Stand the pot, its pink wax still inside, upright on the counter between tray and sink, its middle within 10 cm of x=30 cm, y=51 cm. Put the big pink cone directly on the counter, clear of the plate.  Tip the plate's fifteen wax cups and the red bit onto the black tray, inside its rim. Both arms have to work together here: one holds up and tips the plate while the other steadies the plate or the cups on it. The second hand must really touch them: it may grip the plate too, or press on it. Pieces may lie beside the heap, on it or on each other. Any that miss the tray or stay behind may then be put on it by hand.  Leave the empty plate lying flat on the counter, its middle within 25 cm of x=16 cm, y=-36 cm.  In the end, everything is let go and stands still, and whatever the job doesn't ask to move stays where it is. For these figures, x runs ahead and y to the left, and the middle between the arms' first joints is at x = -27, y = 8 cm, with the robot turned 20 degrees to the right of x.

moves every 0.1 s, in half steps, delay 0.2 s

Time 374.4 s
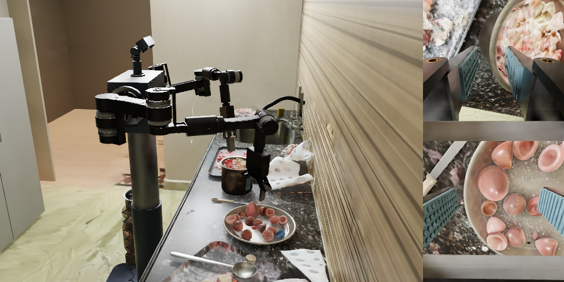C520 R543694599497599515559514420080 L523677684511595470532468411028

R497550508500496500492 L503544486
R497546506500498500492 L503540488
R497536506500500500488 L503530490
R498526504500500500495 L501522492
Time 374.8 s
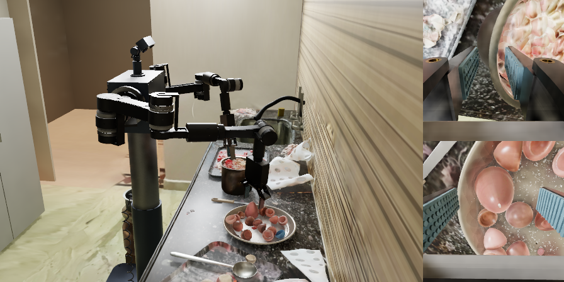C520 R542705601497599514561513422071 L523687681511595470532468411028

R500516502 L500514496
R498510502 L500508498
R498504502500500500476 L500504500500500500472
R500502500500500500476 L500502500500500500472
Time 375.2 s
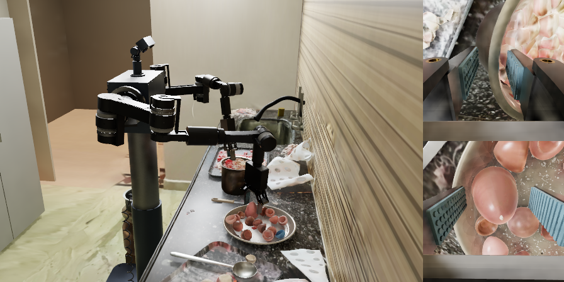C520 R542709601497599514561513422066 L524690680511595470532468411028

R500500500500500500484 L500500500500500500484
R500500500500500500495 L500500500500500500490
R500500500500500500494 L500500498500500502490
R500500502500500500494 L500500500500500500490
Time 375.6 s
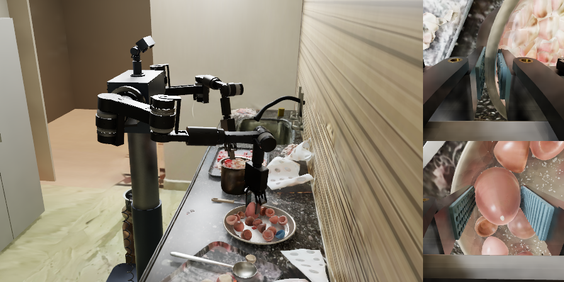C520 R542709602497599514561513422048 L524690680511595470532468411011

R500500500500500500504
hold
hold
hold
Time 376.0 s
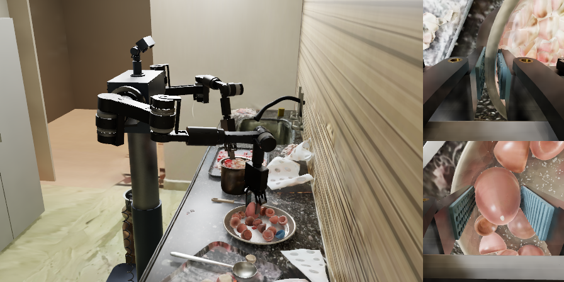C520 R542709602497599514561513422048 L524690680511595470532468411011

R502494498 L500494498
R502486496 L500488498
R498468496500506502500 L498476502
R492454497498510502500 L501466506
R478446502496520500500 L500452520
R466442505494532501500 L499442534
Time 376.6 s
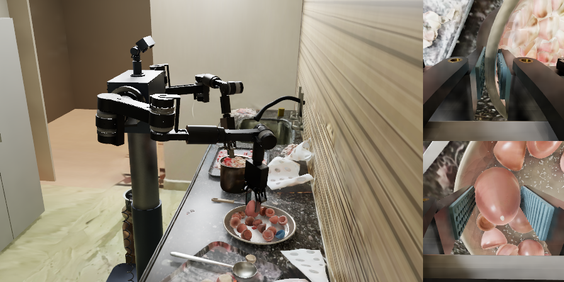C520 R541704601496599514558514420048 L522686681510595471531469410011

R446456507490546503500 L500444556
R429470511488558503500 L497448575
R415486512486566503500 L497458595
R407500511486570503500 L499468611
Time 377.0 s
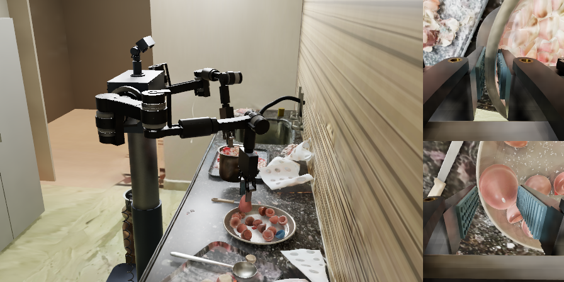C520 R530694604498600509525509404039 L522675692510595471531469410011

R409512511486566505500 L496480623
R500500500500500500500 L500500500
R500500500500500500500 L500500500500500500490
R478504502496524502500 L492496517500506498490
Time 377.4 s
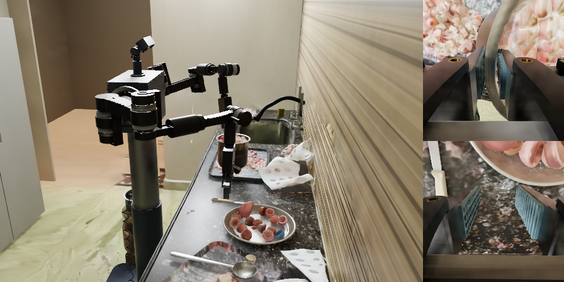C520 R517695605497600502494502400039 L522671709511595472534469411011

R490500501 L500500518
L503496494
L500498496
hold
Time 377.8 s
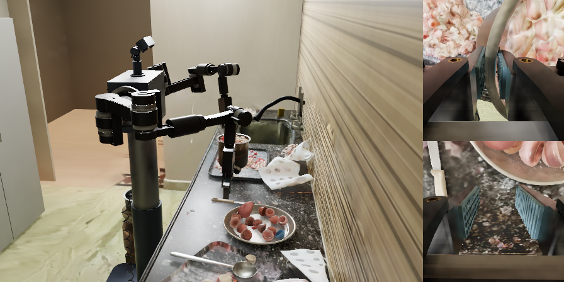C520 R515694605497600501484501401039 L520671711511595471531469410011

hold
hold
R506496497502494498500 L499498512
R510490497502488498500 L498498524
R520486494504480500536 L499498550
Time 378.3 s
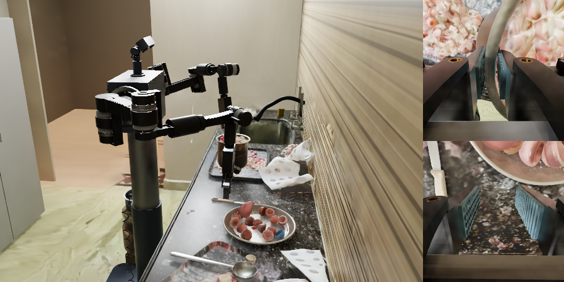C520 R515694605497600501486501401039 L520671711511595471531469410011

R527482491506470499536 L497498571
R535484491506460497526 L495498597
R543484490508452497508 L495496615
R545490488510446497500 L494496625498498502490
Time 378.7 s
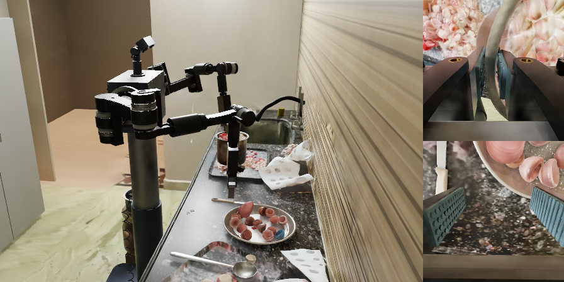C520 R521691603497600504510505401074 L519670726511595471529469409011

R547496487510444497500 L493496629
R549498487508448497500 L493496629498494500490
R549498487508450497500 L491498632498492500490
R539500490508458499500 L489500632500488502490
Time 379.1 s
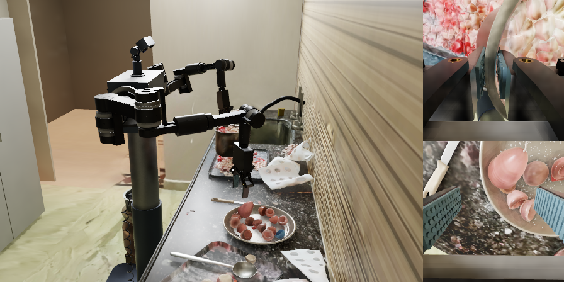C520 R531690600497599510551510414074 L518669753510595471531469410011

R531500493506466499500 L487502630500484502490
R524500496504478500500 L483504630498482500490
R518500494502488500500 L481504631498478500490
R508500499502494500500 L479506631500474500490
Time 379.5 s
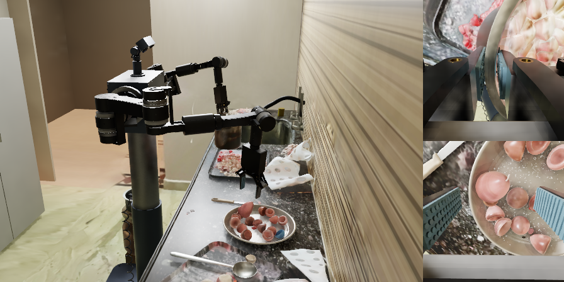C520 R539689598495599513571513431074 L515670781512595471539469413011

L478506629500474500490
L480510623500478500490
L479516617498478500490
L482526606498480500490
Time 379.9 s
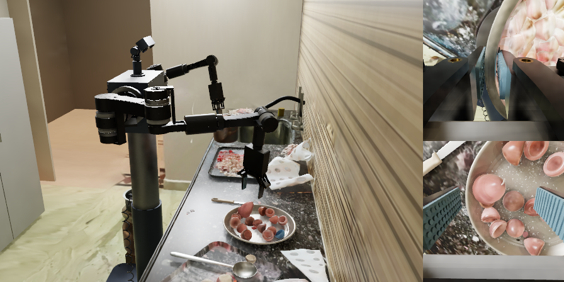C520 R540689598495599514573513433074 L510672808517595474553469421011

L485532596500484500490
L489542573500488500490
L491548551500492500490
L493548533
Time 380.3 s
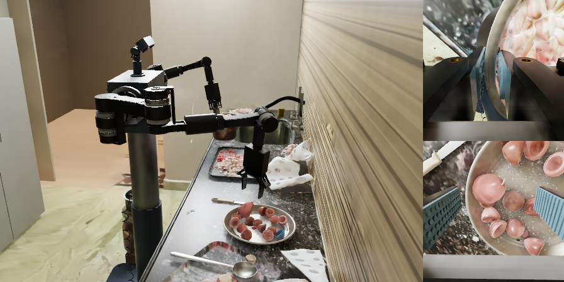C520 R540689598495599514573514433074 L507678829520595476562469428011

L496544519
L497534508
L498526500
L500514498
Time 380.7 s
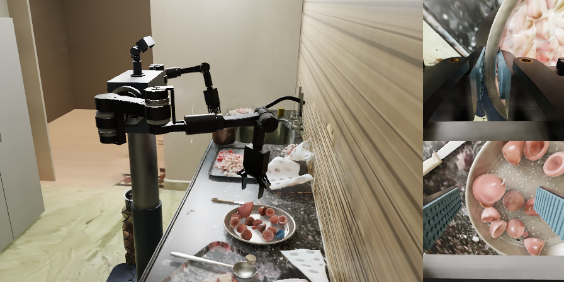C520 R540689598495599514573514433074 L506688834521595477563469429011

L498506498
hold
hold
hold
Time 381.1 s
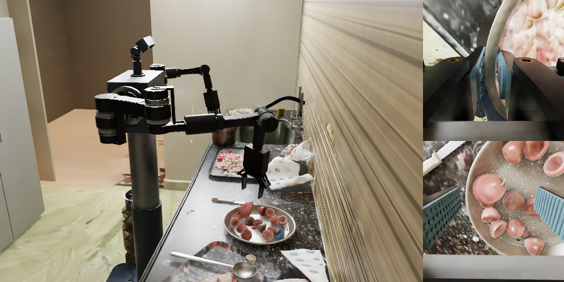C520 R540689598495599514573514433074 L506689834521595477564469429011

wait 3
R500502500498506500500 L500502500
R498504500496514502500 L500504500
R498508502495530507500 L500504500500498500518
R496510504493544509500 L500502500500498500518
R495512507491554509496 L500494502500500500516
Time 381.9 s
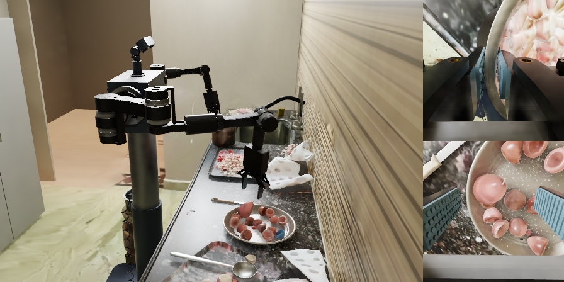C520 R540690598494599512560514421074 L507690833521595477564468430017

R495514507489562511500 L496488504500500500506
R495516507487564511494 L493476509
R495516507487564511500 L491466511
R495520507489560511500 L491452513
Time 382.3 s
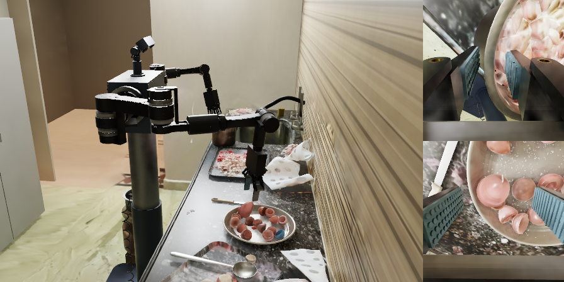C520 R539693600491599508521510403070 L506687834522595476563468430026

R493526507491554511500 L489442513
R491534507493542509500 L491444511
R490542505495532507500 L495448509
R492546503496520504495 L499462506
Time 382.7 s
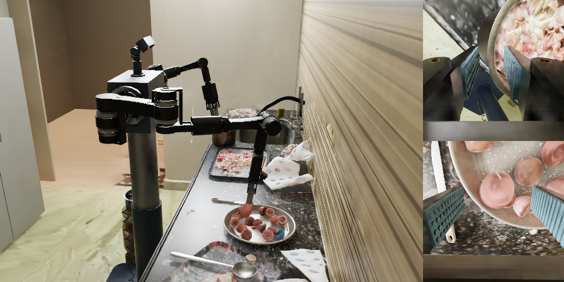C520 R537698601486599506479503402069 L504675836522595476564468430026

R492546503498512502495 L498476504
R492536503498506500495 L498490502
R494526503
R498516500
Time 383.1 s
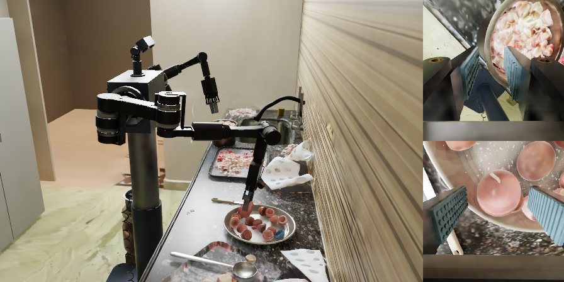C520 R535707601484599506468501405063 L504670837522595476564468430026

R498510500
R500504500500502500478
R500502500500502500478
R500500500500500500486
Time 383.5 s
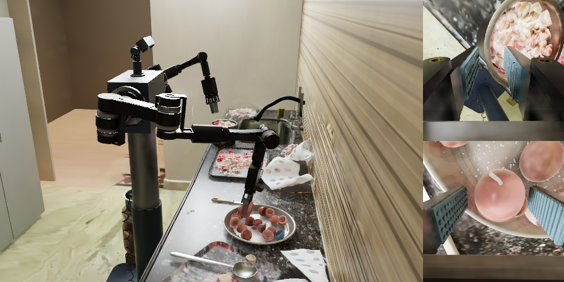C520 R535710602484599506468500405055 L504670837522595476564468430026

R500500500500500500490
R500502500500500500490
R500500500500500500490
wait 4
R500494500
R500486500
R498470500
R498456498500502498490
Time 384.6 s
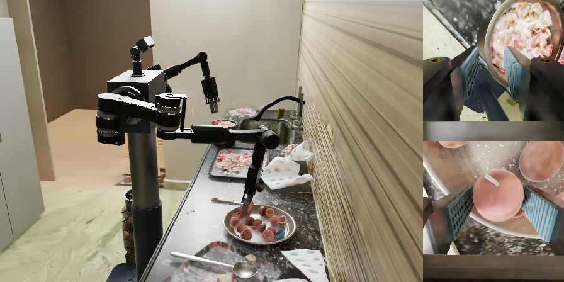C520 R535709602484599506468500405051 L504670837522595476564468430026

R482448502495506492490
R466444503493508487490
R440456506490512477490
R418472508485518469490
